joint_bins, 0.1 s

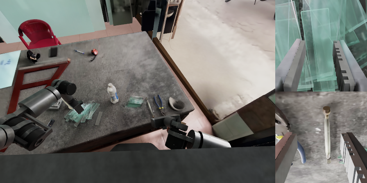R joints 108 -95 21 84 -7 -81 60, 358 -165 115, 44 8 -90, -17 99 0, 30. L joints -119 -89 122 -47 -22 77 19, 450 389 43, -10 -5 -99, -65 -76 11, 20. Torso joints 17. Base. Camera 84 -4 849, 55 -3 -83, -3 -100 2

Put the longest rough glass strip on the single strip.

128 128 128 128 128 128 128 98 132 130 128 111 131 138 119 0 128 128 128 128
